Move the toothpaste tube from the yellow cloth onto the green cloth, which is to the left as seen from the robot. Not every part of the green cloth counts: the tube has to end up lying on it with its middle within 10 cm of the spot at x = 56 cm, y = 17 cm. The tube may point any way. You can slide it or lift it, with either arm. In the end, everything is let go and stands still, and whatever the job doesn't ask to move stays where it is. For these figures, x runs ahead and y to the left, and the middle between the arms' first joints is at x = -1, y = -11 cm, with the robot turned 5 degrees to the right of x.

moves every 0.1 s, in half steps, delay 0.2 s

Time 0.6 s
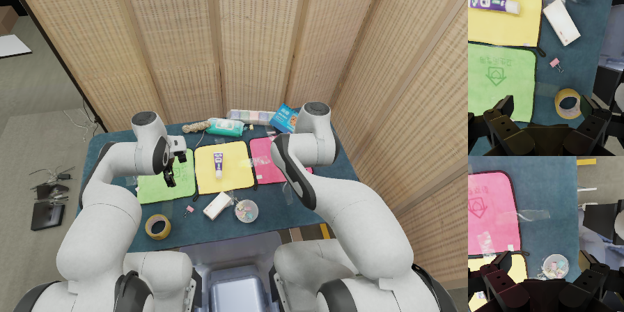C557 R548716372500600499505499400085e555629255 L432720371501600499528499404085e430626255

L538530558498462500500
L543534563498460500500
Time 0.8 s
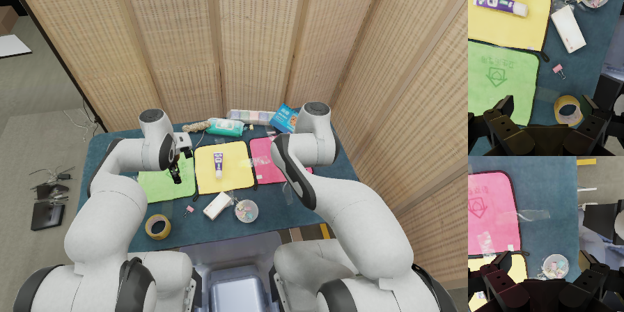C557 R548716372500600499505499400085e555629255 L435722375501600499537498407085e431625261

L547538568498456498500
L538532558500464498500
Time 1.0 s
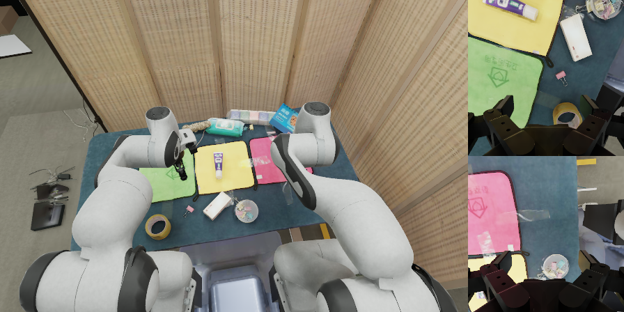C557 R548716372500600499505499400085e555629255 L438724379500600499545499411085e431623266

L543538563498462498500
L547540568498456498500
